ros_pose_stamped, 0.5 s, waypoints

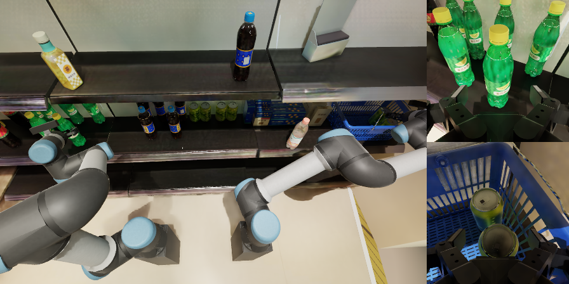R 516 -1063 142, 63 -26 -73, -38 -93 0, 85. L 435 650 191, 74 36 -57, 44 -90 1, 85. Camera -168 -19 960, 57 -4 -82, -5 -100 2
right_pose: {position: {x: 0.5162, y: -1.0630, z: 0.1421}, orientation: {x: 0.914, y: -0.177, z: 0.357, w: 0.072}}
right_gripper: {position: 0.0849}
left_pose: {position: {x: 0.4353, y: 0.6504, z: 0.1908}, orientation: {x: -0.863, y: -0.203, z: -0.452, w: 0.102}}
left_gripper: {position: 0.0849}

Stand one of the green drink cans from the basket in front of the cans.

right_pose: {position: {x: 0.5233, y: -1.0692, z: 0.0925}, orientation: {x: 0.941, y: -0.231, z: 0.240, w: 0.059}}
left_pose: {position: {x: 0.4353, y: 0.6504, z: 0.1907}, orientation: {x: -0.863, y: -0.203, z: -0.452, w: 0.102}}
left_gripper: {position: 0.0850}
